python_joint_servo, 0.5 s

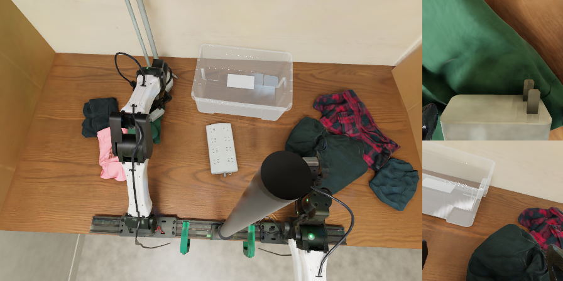R joints 1 2 7 -13 2 -13, 237 -256 189, 99 -4 -15, 0 -97 23, 93. L joints -3 131 110 -66 -18 -51, 454 290 57, 4 32 -95, 77 -61 -17, 93. Camera -15 31 935, 36 1 -93, 5 -100 1
right.servo_j([0.014, 0.035, 0.130, -0.229, 0.039, -0.223])
right.gripper.move(0.093)
left.servo_j([-0.050, 2.283, 1.919, -1.155, -0.322, -0.896])
left.gripper.move(0.093)

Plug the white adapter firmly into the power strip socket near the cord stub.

left.servo_j([-0.041, 2.262, 1.897, -1.140, -0.312, -0.878])
left.gripper.move(0.051)
